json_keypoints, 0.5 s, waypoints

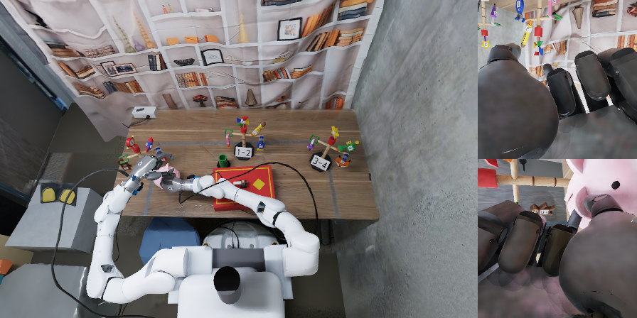R 480 374 116, 78 39 -49, 26 -91 -32, 9, tips -33 -155 230, -33 -171 229, -9 -140 134, 11 -142 126, 27 -153 114. L 449 299 329, 26 -77 -58, 92 2 39, 39, tips -42 145 229, -42 194 229, -13 148 138, 9 151 137, 24 157 120. Camera -110 -33 1416, 47 2 -88, 0 -100 -2
{"right": {"points": [386.6, 326.8, 175.2, 476.1, 387.4, 121.1, 483.7, 360.8, 111.8], "thumb": [-32.7, -154.6, 229.8], "index": [-32.6, -170.8, 229.1], "middle": [-8.7, -140.2, 134.4], "ring": [11.1, -142.2, 126.1], "little": [27.2, -152.6, 113.7]}, "left": {"points": [417.2, 391.5, 398.0, 475.7, 299.2, 340.3, 421.3, 298.1, 317.2], "thumb": [-42.3, 145.2, 228.5], "index": [-42.0, 194.0, 229.4], "middle": [-13.1, 148.5, 138.4], "ring": [9.0, 150.5, 137.2], "little": [24.0, 157.3, 119.5]}}

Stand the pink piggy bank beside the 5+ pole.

{"right": {"points": [388.0, 324.6, 174.3, 475.4, 392.8, 123.0, 487.3, 351.1, 108.3], "thumb": [-36.7, -147.3, 232.7], "index": [-34.8, -178.1, 231.9]}, "left": {"points": [417.2, 391.4, 397.8, 475.4, 299.1, 339.9, 421.6, 297.9, 317.1], "thumb": [-42.4, 144.9, 228.6], "index": [-42.2, 194.7, 229.5]}}
